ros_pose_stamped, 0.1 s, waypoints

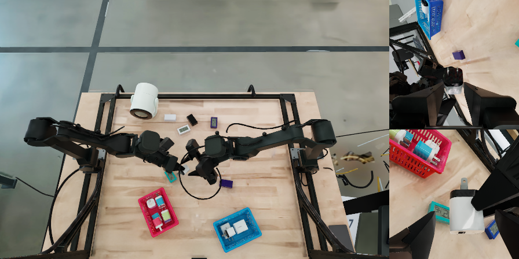R -42 49 136, -20 83 -52, 63 52 58, 53. L -42 73 140, -23 -82 -52, 43 40 -81, 28. Camera -292 21 1027, 43 0 -91, 0 -100 0
right_pose: {position: {x: -0.0417, y: 0.0490, z: 0.1361}, orientation: {x: -0.250, y: -0.836, z: -0.421, w: 0.247}}
right_gripper: {position: 0.0531}
left_pose: {position: {x: -0.0416, y: 0.0735, z: 0.1396}, orientation: {x: 0.249, y: 0.836, z: -0.489, w: 0.011}}
left_gripper: {position: 0.0280}

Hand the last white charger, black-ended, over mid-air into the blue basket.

right_pose: {position: {x: -0.0423, y: 0.0521, z: 0.1340}, orientation: {x: -0.256, y: -0.836, z: -0.418, w: 0.247}}
right_gripper: {position: 0.0127}
left_pose: {position: {x: -0.0411, y: 0.0733, z: 0.1399}, orientation: {x: 0.250, y: 0.836, z: -0.489, w: 0.011}}
left_gripper: {position: 0.0000}
